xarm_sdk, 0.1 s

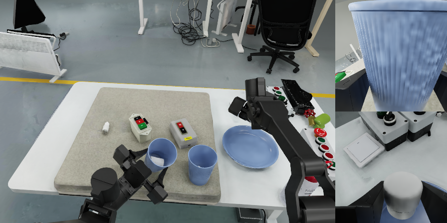R 604 -242 54, 65 -32 -69, -52 -85 -9, 36. L 381 98 66, 83 -56 -3, -53 -75 -39, 64. Camera -1 38 605, 74 6 -67, 9 -100 2
right.set_servo_cartesian([603.8, -241.9, 54.5, -172.3, -45.9, -37.1])
right.set_gripper_position(355)
left.set_servo_cartesian([380.9, 97.8, 66.0, -94.2, -66.7, -120.4])
left.set_gripper_position(629)

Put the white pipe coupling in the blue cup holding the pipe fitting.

right.set_servo_cartesian([603.9, -241.9, 54.8, -172.3, -45.9, -37.1])
right.set_gripper_position(252)
left.set_servo_cartesian([380.9, 97.9, 66.0, -94.2, -66.7, -120.2])
left.set_gripper_position(521)
